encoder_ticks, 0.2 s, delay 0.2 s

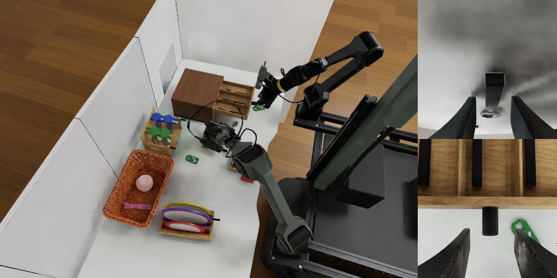R joints 26 59 -23 -26 34 45, 221 -259 138, 50 0 -87, 1 -100 0, 36. L joints -41 145 -108 -45 51 -84, 324 -133 17, -18 -61 -77, 96 -29 0, 30. Camera 206 568 1107, 15 -50 -85, -96 -29 0
2344,2720,1787,1756,2433,2557,36,1580,3702,816,1534,2626,1089,30

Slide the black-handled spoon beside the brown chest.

2298,2712,1768,1727,2416,2541,30,1579,3699,825,1533,2615,1095,0
